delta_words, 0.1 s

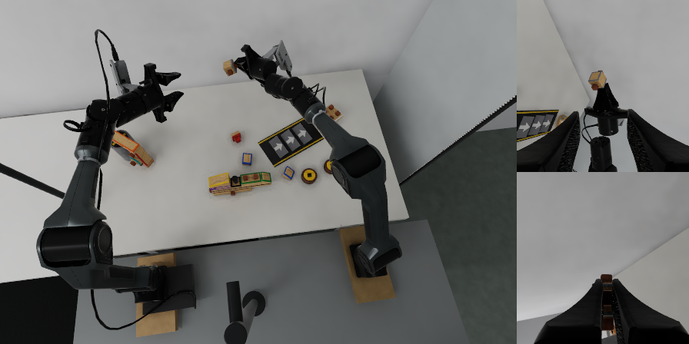R -68 685 627, -70 39 59, 39 91 -15, 13. L -224 601 482, 51 43 74, 5 -88 47, 48. Camera 908, -2 93 37, 100 2 0

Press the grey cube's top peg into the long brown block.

R left 33 up 23 near 30 tipnear 6 ccw 1 tipleft 9 close 13 L right 0 tipaway 0 open 1
